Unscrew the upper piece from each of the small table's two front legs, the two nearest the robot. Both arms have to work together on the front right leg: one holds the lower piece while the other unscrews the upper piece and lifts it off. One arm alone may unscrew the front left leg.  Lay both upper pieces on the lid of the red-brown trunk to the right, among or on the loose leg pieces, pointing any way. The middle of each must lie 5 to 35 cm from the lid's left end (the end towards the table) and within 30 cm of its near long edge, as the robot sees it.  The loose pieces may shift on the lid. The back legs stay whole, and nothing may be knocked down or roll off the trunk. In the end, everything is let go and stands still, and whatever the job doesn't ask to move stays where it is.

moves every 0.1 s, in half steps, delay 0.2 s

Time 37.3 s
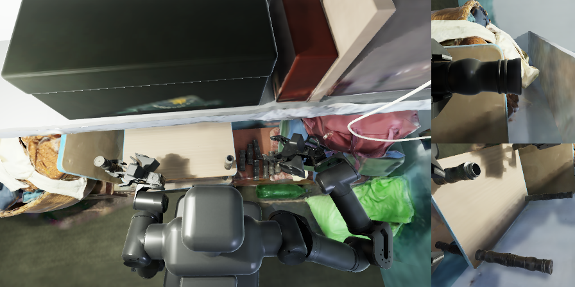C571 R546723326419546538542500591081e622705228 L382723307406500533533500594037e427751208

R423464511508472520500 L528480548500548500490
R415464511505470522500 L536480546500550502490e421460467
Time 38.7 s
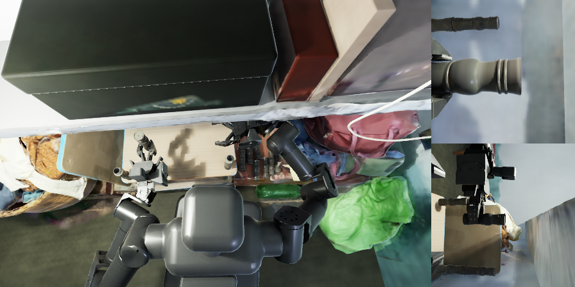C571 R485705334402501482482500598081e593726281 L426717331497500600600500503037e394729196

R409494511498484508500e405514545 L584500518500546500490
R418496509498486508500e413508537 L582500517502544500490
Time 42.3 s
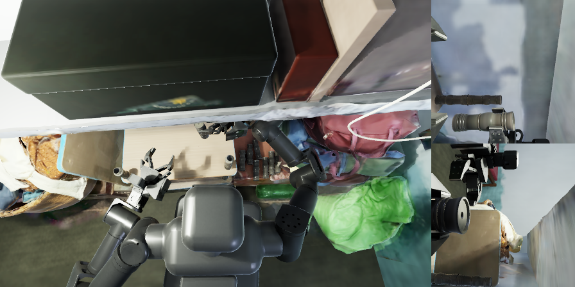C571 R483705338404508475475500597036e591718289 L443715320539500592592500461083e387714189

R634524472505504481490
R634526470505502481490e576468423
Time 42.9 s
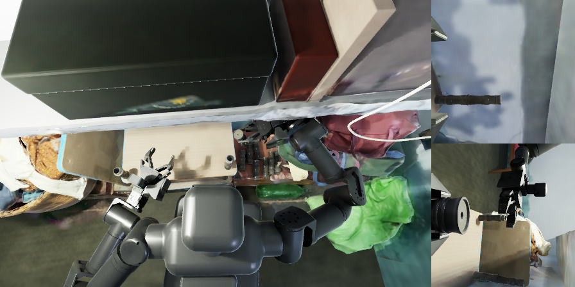C571 R521712330407528478477500597036e614707269 L443715320539500592592500461083e386712190

R607594480506510458490
R590614482504512456490
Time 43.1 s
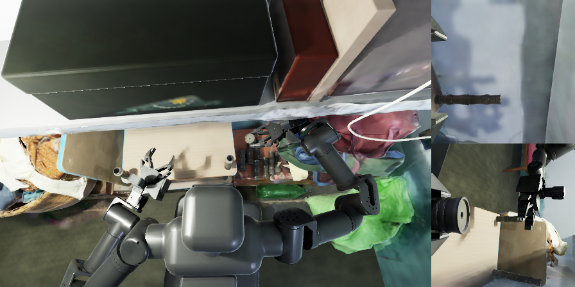C571 R533718328410538481480499598036e620700261 L443716320540500592592500460083e385711190

R577624485505514454490
R561636486501512453490 Le486484509
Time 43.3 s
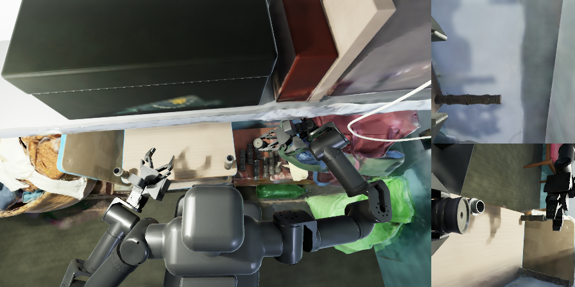C571 R546730327418556489485498599036e624693255 L443716320539500592592500461083e385711190

R549636491501510453490 Le484482508
R536638496500508457490
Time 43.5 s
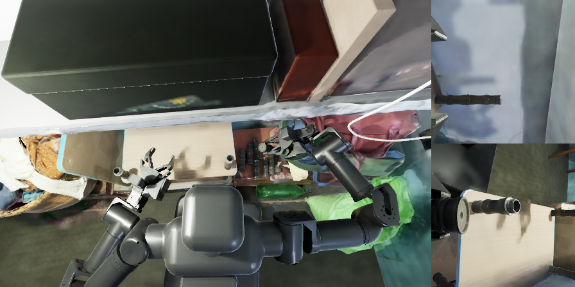C571 R552740326426567492489499599036e625690253 L443715320539500592592500461083e384711191

R524638502501506459490
R510640509501504463490
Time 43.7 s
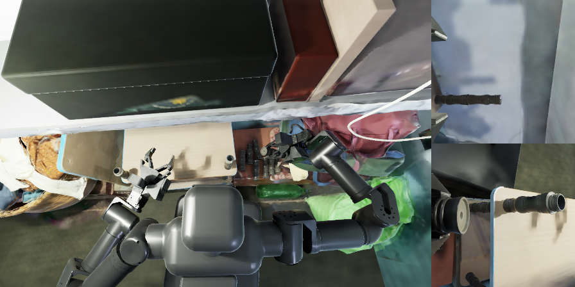C571 R559758327442581497493499600036e624693253 L443716320539500592592500461083e383709191

R499640512500502467490
R493640519499502469490e450602536 Le486484509
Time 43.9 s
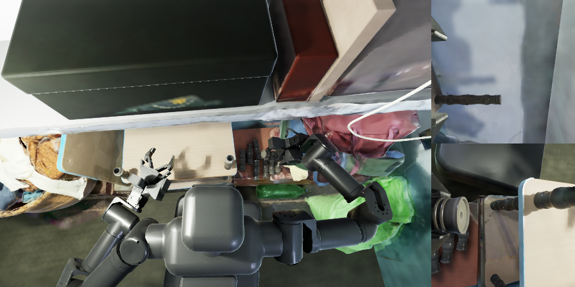C571 R561772328454589498494499600036e622699255 L443716320539500592592500461083e383709191

R489640520499500469490e442600538 Le486484509
R483640519499500471490
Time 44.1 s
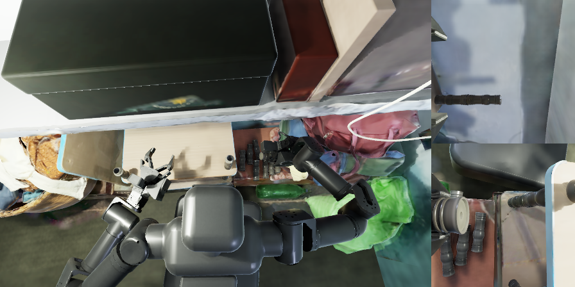C571 R561783330463593499495499600036e619706258 L443715320539500592592500461083e382709192

R486640517499500469490
R485632513498500475490
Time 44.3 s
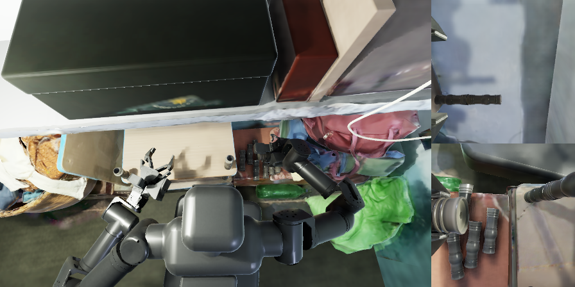C571 R561797332474597500495499600036e613716261 L443716320539500592592500461083e381708192

R480628506498500481490
R487592501499500485490 Le486484509
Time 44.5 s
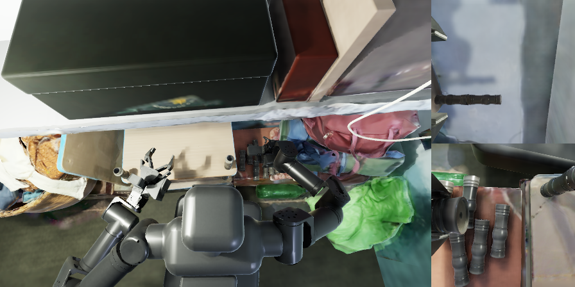C571 R559814335486599500495500600036e604725266 L443716320539500592592500461083e381708192

R489560495498500491490 Le485484511
R496526501
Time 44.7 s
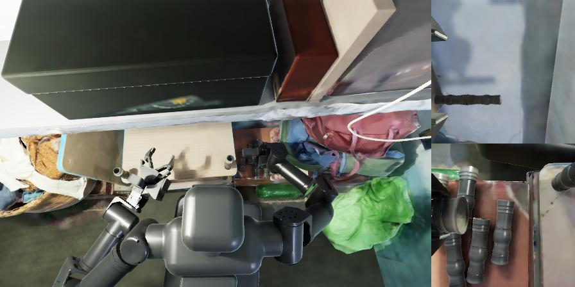C571 R558822335490600500495500600036e600729268 L443715320539500592592500461083e381707193

R498510500
R501502502
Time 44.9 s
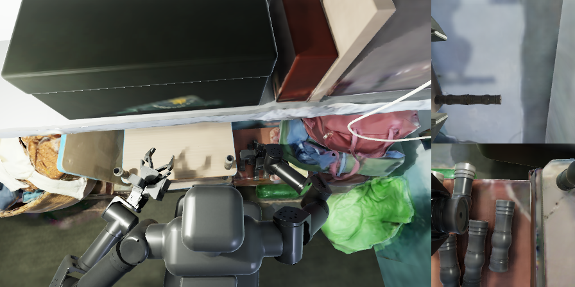C571 R557827335493600499495501600036e597731270 L443716320539500592592500461083e380706194

hold
hold
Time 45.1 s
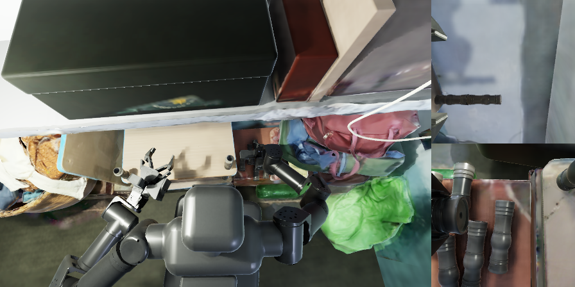C571 R557827335493600499495501600036e597731270 L443716320539500592592500461083e380706194

hold
hold
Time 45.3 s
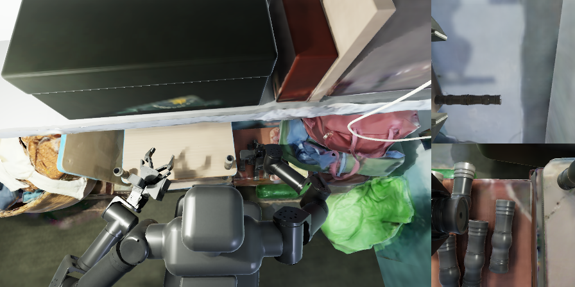C571 R557827335493600499495500600036e596731270 L443716320539500592592500461083e380706194

hold
hold
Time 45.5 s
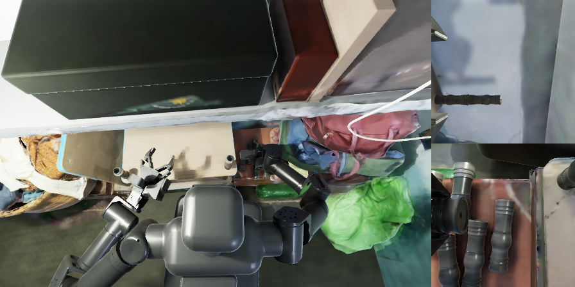C571 R557827335493600499495500600036e596731270 L443716320539500592592500461083e379705194

R500518500
R502536500
R501554496
R503562497
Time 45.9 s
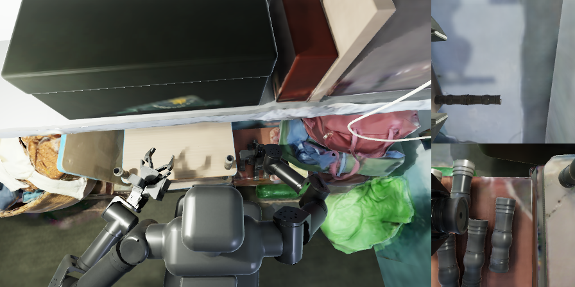C571 R557829335493600500495500600036e595732270 L443716320539500592592500461083e379705194

R501558494
R501550494
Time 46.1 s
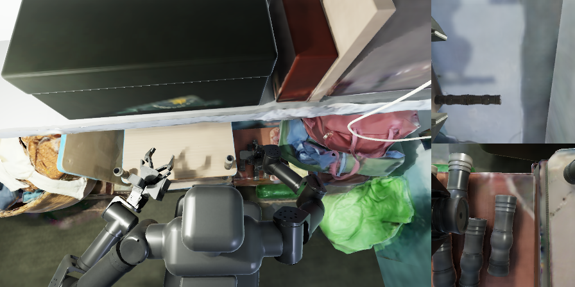C571 R557836336493600500495499600036e592734271 L443716320539500592592500461083e379705194

R501540496
R501534496
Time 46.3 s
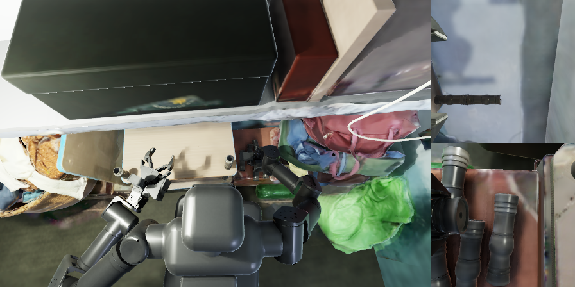C571 R558842335493600500495500600036e589736272 L443716320539500592592500461083e379705194

R499520498500500500514
R499506498500500500513
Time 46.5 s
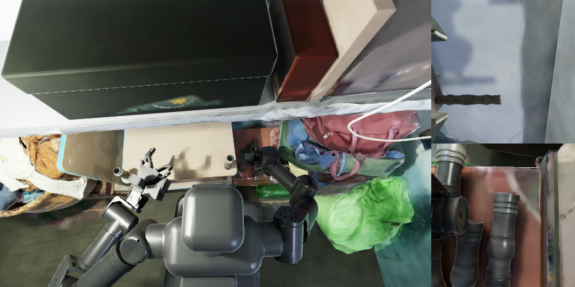C571 R558845335494600500495500600036e586737272 L443716320539500592592500461083e379705194

R498500500500500502511
hold
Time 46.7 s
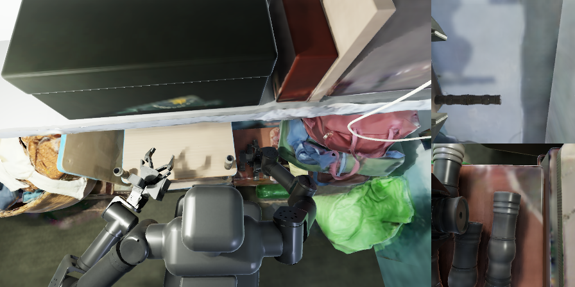C571 R558846335494600500495500600045e586737273 L443716320539500592592500461083e379705194

hold
hold
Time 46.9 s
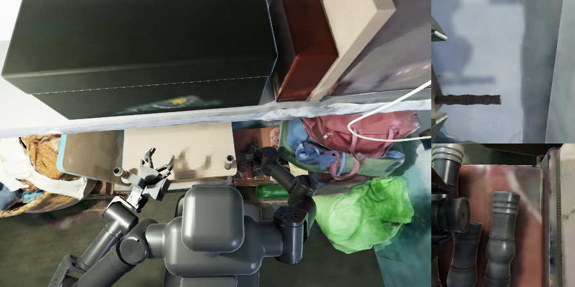C571 R558846335493600500495500600048e586737273 L443716320539500592592500461083e379705194

hold
R500486500
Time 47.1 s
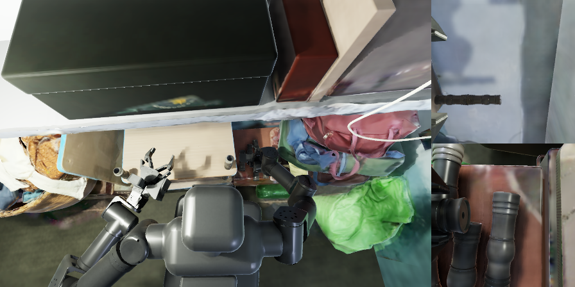C571 R558846335493600500495500600048e586737273 L443716320539500592592500461083e379705194

R500472500
R500440500
R500412498
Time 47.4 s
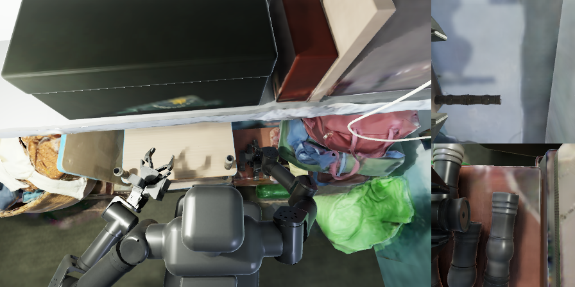C571 R558843335493600500495500600048e588736272 L443716320539500592592500461083e379705194

R500398502
R498398500
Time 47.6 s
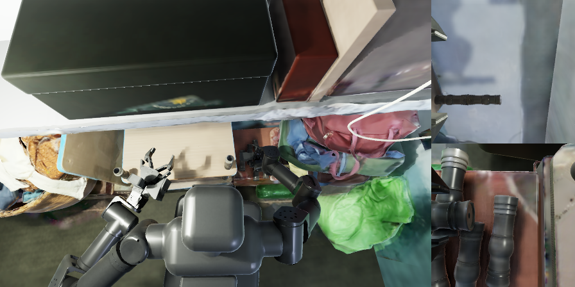C571 R558835335493600499495501600048e593734271 L443716320539500592592500461083e379705194

R498426501
R499452504
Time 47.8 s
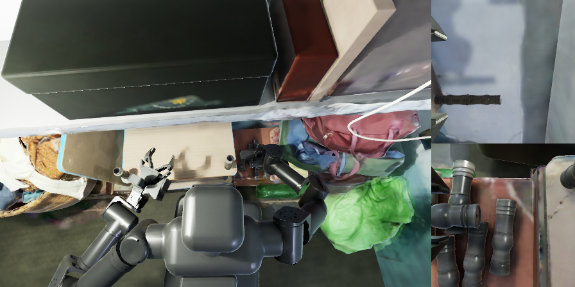C571 R558827335493600499495501600048e596731270 L443716320539500592592500461083e379705194

R500478500
R501492502
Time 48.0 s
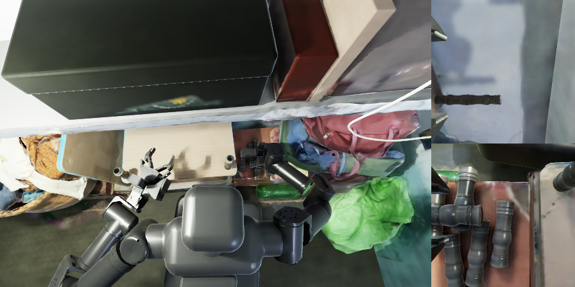C571 R557820335493600499495500600048e600729269 L443716320539500592592500461083e379705194

hold
hold
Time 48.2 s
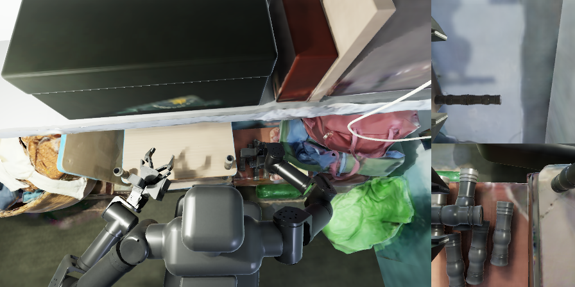C571 R557819335493600500495500600048e600728269 L443716320539500592592500461083e379705194

hold
hold
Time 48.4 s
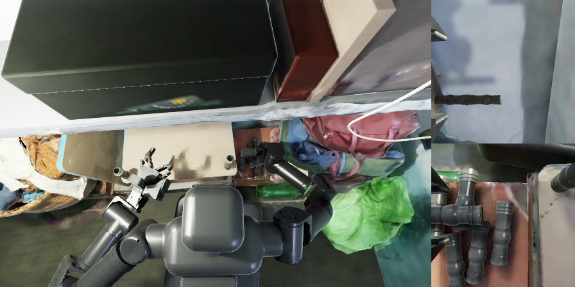C571 R557819335493600500495500600048e600728269 L443716320539500592592500461083e379705194

hold
hold
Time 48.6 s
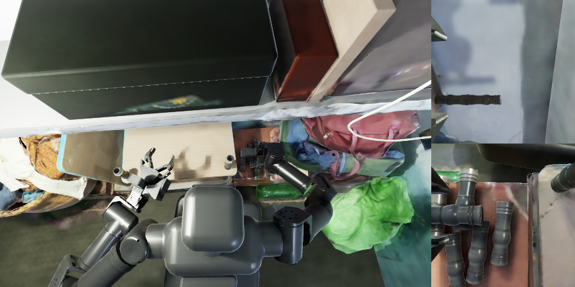C571 R557819335493600500495500600048e600728269 L443716320539500592592500461083e379705194

hold
hold
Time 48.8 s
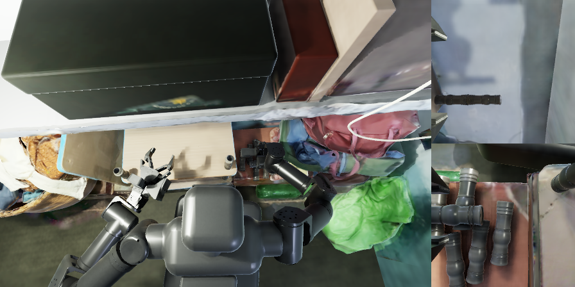C571 R557819335493600500495500600048e600728269 L443716320539500592592500461083e379705194

hold
hold
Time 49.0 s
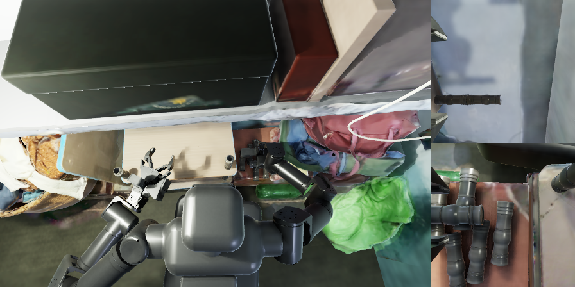C571 R557819335493600500495500600048e600728269 L443716320539500592592500461083e379705194

hold
hold
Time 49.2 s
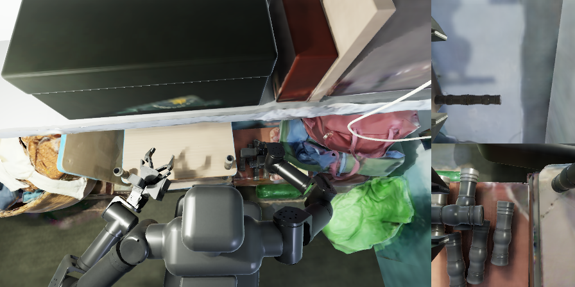C571 R557819335493600500495500600048e600728269 L443716320539500592592500461083e379705194

hold
hold
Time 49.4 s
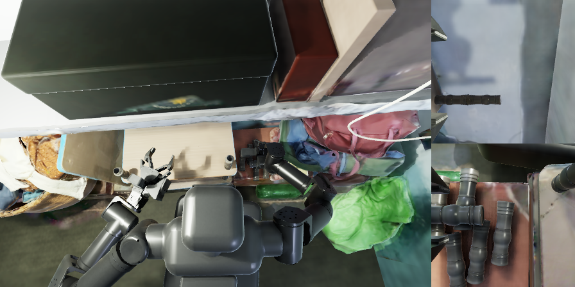C571 R557819335493600500495500600048e600728269 L443716320539500592592500461083e379705194

done
